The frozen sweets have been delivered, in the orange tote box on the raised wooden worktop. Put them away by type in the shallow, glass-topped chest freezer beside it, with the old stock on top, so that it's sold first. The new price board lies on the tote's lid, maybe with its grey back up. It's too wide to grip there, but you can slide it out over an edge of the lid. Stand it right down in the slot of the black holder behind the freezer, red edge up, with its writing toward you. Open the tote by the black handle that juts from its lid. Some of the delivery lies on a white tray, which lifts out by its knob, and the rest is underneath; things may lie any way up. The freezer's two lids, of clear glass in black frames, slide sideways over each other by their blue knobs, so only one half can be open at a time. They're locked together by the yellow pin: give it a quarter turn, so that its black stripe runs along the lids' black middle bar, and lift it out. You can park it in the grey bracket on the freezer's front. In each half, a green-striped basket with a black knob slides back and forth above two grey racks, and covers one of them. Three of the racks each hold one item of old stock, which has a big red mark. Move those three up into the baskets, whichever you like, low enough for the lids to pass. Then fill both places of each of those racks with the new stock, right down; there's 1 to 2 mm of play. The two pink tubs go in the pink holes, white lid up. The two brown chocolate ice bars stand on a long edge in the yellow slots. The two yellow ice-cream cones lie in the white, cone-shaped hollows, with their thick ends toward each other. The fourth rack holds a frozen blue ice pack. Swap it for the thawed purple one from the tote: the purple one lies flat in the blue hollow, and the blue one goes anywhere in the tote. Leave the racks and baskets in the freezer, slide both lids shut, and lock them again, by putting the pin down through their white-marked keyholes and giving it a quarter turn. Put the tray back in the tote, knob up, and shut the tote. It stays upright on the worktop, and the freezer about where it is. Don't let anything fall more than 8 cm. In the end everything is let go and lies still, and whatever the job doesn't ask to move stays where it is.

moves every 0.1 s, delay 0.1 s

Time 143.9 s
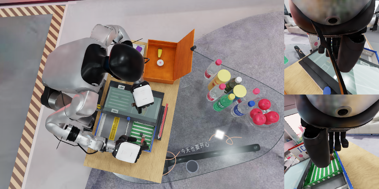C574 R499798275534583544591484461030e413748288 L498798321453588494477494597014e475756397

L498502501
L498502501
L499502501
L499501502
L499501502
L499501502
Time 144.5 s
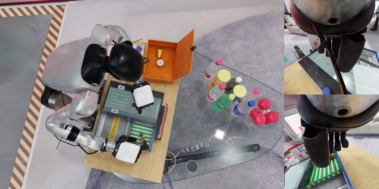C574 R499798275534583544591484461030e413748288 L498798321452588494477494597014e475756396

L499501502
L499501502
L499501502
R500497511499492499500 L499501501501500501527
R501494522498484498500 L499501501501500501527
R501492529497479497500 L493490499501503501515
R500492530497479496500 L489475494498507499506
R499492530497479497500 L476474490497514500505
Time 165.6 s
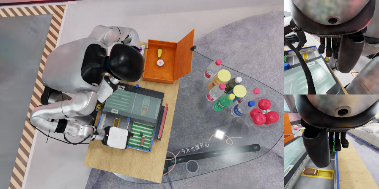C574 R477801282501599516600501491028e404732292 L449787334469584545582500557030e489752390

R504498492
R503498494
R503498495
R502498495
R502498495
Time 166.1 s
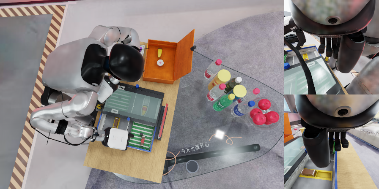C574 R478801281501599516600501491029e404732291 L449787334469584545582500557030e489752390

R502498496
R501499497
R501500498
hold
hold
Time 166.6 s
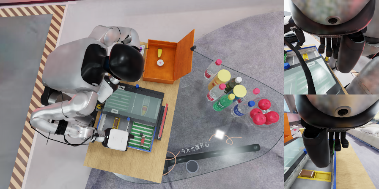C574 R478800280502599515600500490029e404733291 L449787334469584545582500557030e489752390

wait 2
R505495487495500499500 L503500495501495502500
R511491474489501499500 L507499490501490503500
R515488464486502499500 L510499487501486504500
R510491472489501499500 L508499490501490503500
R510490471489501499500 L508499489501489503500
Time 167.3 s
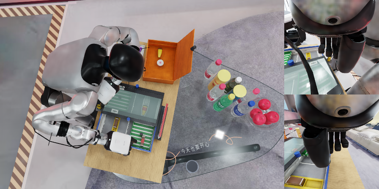C574 R483797272504600504599496489029e406735288 L451787330461582542575502566030e488752391

R511490467487502499500 L509499488502488504500
R513488460484502499500 L510497485501485505500
R508492468488502500500 L509498489501489503500
R502496481493501501500 L510497485501486504500
R499498490496501501500 L514497481502482505500
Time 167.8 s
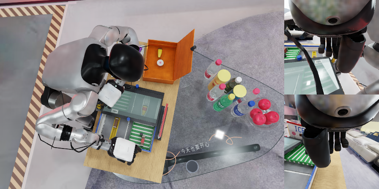C574 R487794261506599490599493489029e408737285 L455787326450579537563504578030e486753392

R499498494 L516497477502477507500
R499498495 L518497476502476506500
R500498496 L519497476502476506500
R500498496 L520497476502477505500
R500499497e500505504 L520497476502477505496
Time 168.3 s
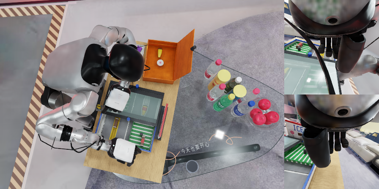C574 R487794260505599488599494489029e408737285 L462786316432570520533505594030e482755391

R500499498e500505504 L520497477502476505500
L520498478502476504500
L520498479502476504500
L521498482502476503500
L520498485502476503500
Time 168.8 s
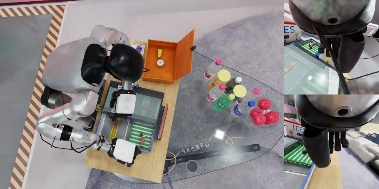C574 R487793260505599487599493489029e408738285 L469785307422563496498503600030e476759389

L519499491502476502500
L519500494502476501500
L518500500501476500500
L516499503500476499500
L515499510499476497500
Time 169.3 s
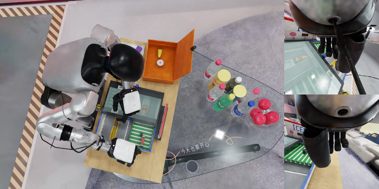C574 R487793260505599487599494489029e408738286 L476786307424558470462498592030e465761390

L515499514499477496500
L514500521499477494500e455487518
L515500525499477493500e453480520
L514500530499478492500
L516497531498478490500
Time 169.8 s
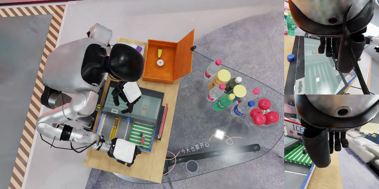C574 R487793260505599487599493489029e408738286 L480789318442560445430499572030e447754397

L513498532498478490500
L514497531498478491500
L513498531498479491500
Re500504504 L511500531498479492500e475468503
Re500505504 L508502532499478493500e476471498
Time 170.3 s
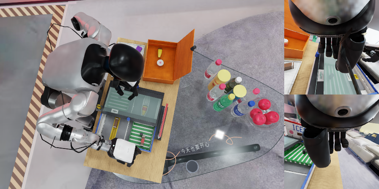C574 R487793260505599488599493488029e408738286 L485791335471564429410507543030e433740403

L508503532499478494500
L508503532499479494500
L507503533499479495500
L505504534499479495500
L504504533500479495500
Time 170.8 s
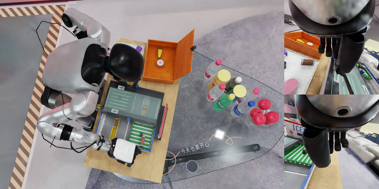C574 R487793260505599487599493489029e408739287 L489792351503564423402516509030e426731402

L503506534500479496500
L503505533500479496500
L500503521500487498500
L499503518500489498500
L499504518501489498500
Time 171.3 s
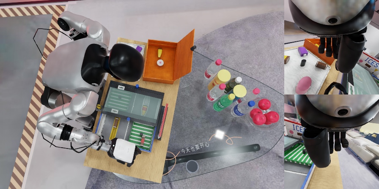C574 R487793260505599487599494489029e408739287 L492794365529562427404521480030e423731397

L499505520501488498500
L498503511501493499500
L498504507502496500500
L498505506503497500500
L498506507504496500500
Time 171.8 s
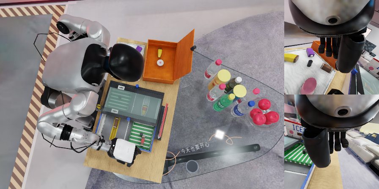C574 R487793260505599487599493489029e408739287 L493796371541561432409523466030e421732395

L497505506504497500500e496502491
L497505505504498500500
L497504504504499500500
L498504503504499500500
Re500504504 L498503503504499500500
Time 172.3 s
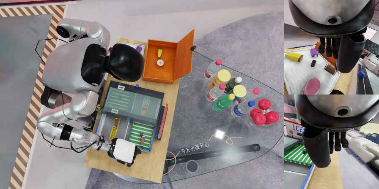C574 R487793260505599487599493489029e408739287 L493799375546563438412524459030e421734392

Re500504504 L497502501503501500500
L496500499502502500500
L496499498502502500500
L496499497502503500500
L496499497502503501500
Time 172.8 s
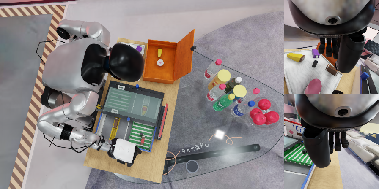C574 R487793260505599487599493489029e408740287 L493799376547564439413525458030e421735391

L496499496502503501500
L497499496
L498500497
L498500498
hold
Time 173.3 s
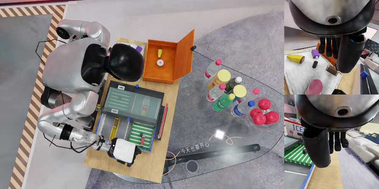C574 R487793260505599487599493489029e408740288 L493799376546566440412525460030e420735391

hold
hold
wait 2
Le494498487
hold
hold
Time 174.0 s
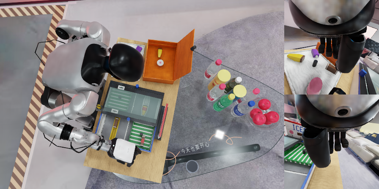C574 R487793260505599487599493489029e408740288 L492799375546565439412524460030e420734390

hold
hold
hold
hold
hold
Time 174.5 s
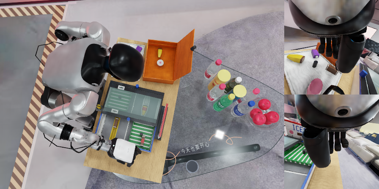C574 R487793260505599487599493489029e408740288 L492799375545566439411525461030e419734388

hold
hold
hold
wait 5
R503500513501494499509 L497499514501503502500
R506499527502488499509 L495497529503505505500
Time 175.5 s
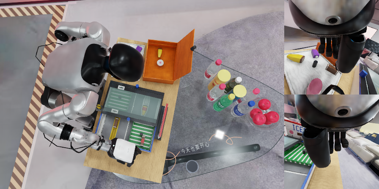C574 R487793260505599488599493490031e408740287 L492799376544566439411524462030e419732390

R508498532503486499507 L495495534503506505500
R510498537504483498511 L499493537504505504500
R510498539504482498510 L498493539504506505500
R508499537504484499507 L498494537504505505500
R508499539504484499511 L499493538504505505500
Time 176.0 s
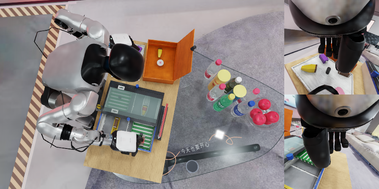C574 R490793274509599493599492513038e408739285 L488798391530574440405517474030e422724399

R508499540504483499511 L497494541504505505500
R508498539504484498508 L497494541505505505500
R508498540504483498511 L500496528503502502500
R509498543505482498510 L504497516
R508498539504484499507 L503498510
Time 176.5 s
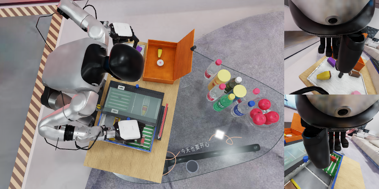C574 R494792289512599498593489536048e411740282 L487797401520578441402511482030e426717406

R507498540505484499511 L503498508
R506499543505483499511 L503498508
R505500539505484500508e513514494 L503498508
R503500539505484501511 L502499506
R503500542505482501511 L501499504
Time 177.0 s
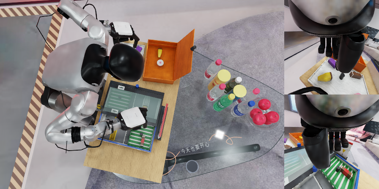C574 R498791303514599504582486556057e418745277 L487796403521578441403512481030e426717406

R502500539505484501507 L501500503
R501501542506484501510
R502501544506483501510
R501500540505484501507
R496501542503483502509
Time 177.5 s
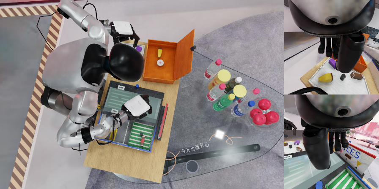C574 R502791318515598511565482573065e428752274 L487796403521578442403512481030e426717406

R494501545502481502508
R495501539502484501506
R489503539500482501507
R488503542498481500507
R490501535498484499506
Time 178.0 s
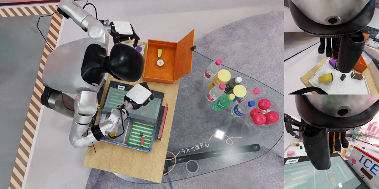C574 R502790334515598513546482587071e440757275 L487796404521578442403512481030e426717406

R485503536497483499505
R484503538495481498505
R488501531496485498505
R484502532494484499505
R481503537493481498505
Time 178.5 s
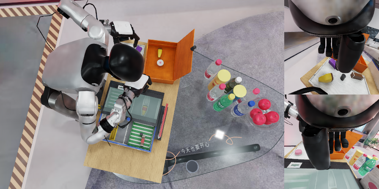C574 R499792346516598508526488596071e451763280 L487796404521578442403512481030e426717406

R485500531495485498505
R481503530494484498505
R482502535493482497505
R487500529495485497505
R483504528493483497505
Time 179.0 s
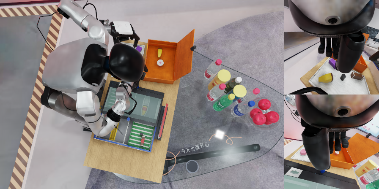C574 R495791360521598503504496600072e460766289 L487796403521578442403512481030e426717406

R482503533492481496500
R485502528494484496500
R486516519494488498500
R488524515495490498500
R491522517497491498500
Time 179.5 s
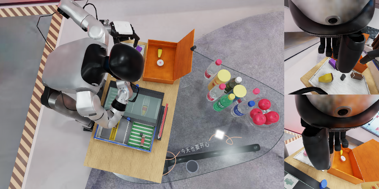C574 R491796368524597497486506599072e466766297 L487796403521578442403512481030e426717406

R493518512499493498500
R495516508500495499500
R495513506501496500500
R495511506501497500500
R495509505
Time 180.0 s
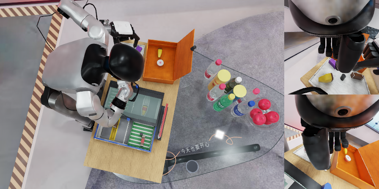C574 R491805370526597496483509598072e466767298 L487796403521578442403512481029e426717406

R495507506502498500500
R496505506502498500500
R496504506502497500500
R495504506502497500500
R495503506502497500500
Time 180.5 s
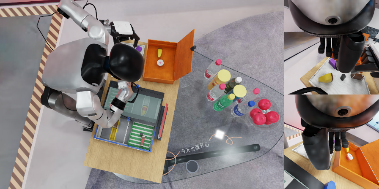C574 R491809369526597496482509598072e465767297 L487796403521578442403512481029e426717406

R495500507
R495498507
R495496506
R495496506
R495496507
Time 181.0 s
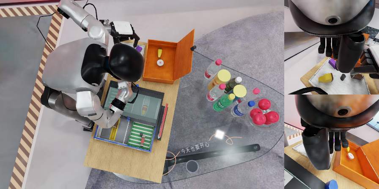C574 R491810369526596496482509598072e464767297 L487796403521578442403512481029e426717406

R495495507
R496496506
R497496504
R498497503
R500497502
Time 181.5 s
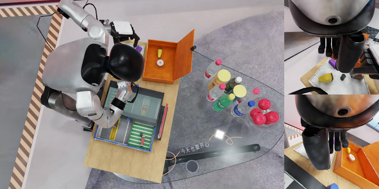C574 R489809371526597498480507598072e465767297 L487796403521578442403512481029e426717406

hold
hold
hold
hold
R500507501500501500500
R500513502
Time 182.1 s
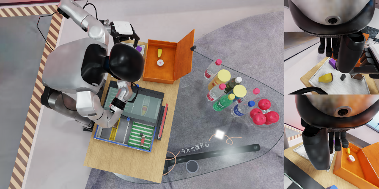C574 R489809371525597499480506598072e464767297 L487796404521578442403512481029e426717406

R500519501499503499500
R500522500499503500500
R500515500e501499497
R501509498e505498496
R498504499500500500460
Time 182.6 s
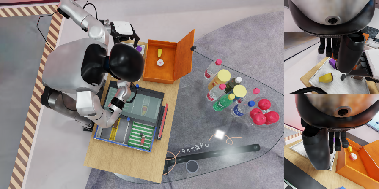C574 R490815372526596498483506598072e463767297 L487796404521578442403512481029e426717406

R497503499500500501460
R499503499499500500460
R499503498499500500460
R500502498499500500460
R500502498499500500460
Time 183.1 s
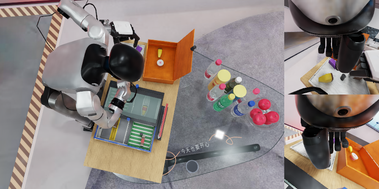C574 R489815372526597499483506598051e464767297 L487796404521578442403512481029e426717406

R500489498
R500476498
R500464500
R500460503
R507459492503497496490
